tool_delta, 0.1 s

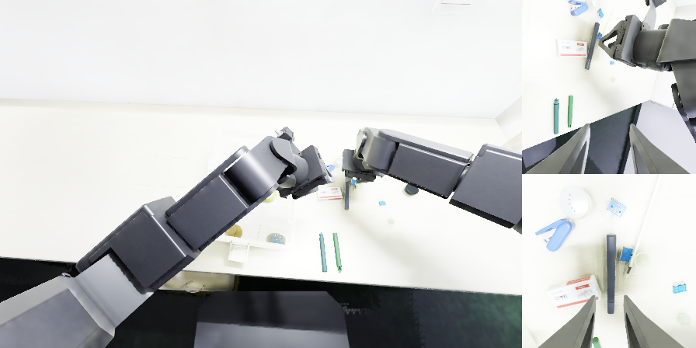R 254 580 331, 1 100 1, 98 0 -21, 27. L 125 435 240, 72 69 12, 68 -73 11, 40. Base. Camera 645, -1 86 52, 100 1 0

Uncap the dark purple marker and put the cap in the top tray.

R502499500501500499501 L500500500500500500502
